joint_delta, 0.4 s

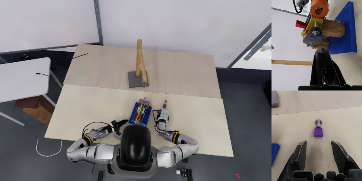R joints -35 -61 74 -19 73 -18 -65, 324 -180 34, 87 -20 -45, -22 -98 0, 43. L joints -2 63 -37 -14 43 -26 22, 224 66 74, 53 -84 -8, -18 -2 -98, 0. Camera -91 8 1041, 49 1 -87, 7 -100 2

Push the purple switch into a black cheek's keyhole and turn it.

R491515493513503506480501
